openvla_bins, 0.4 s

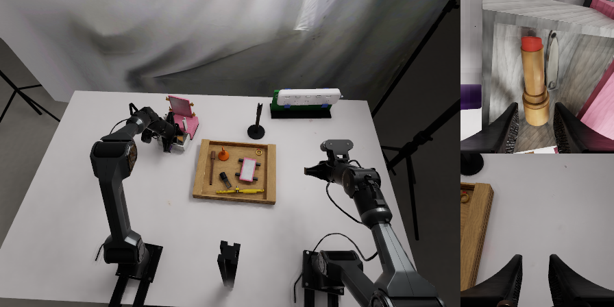R 293 42 807, -2 -9 100, 100 0 2, 22. L -211 -64 1072, 38 27 88, 6 -96 27, 29. Camera 930, 0 -51 -86

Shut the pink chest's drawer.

128 128 128 128 128 128 58 123 120 110 128 128 128 73
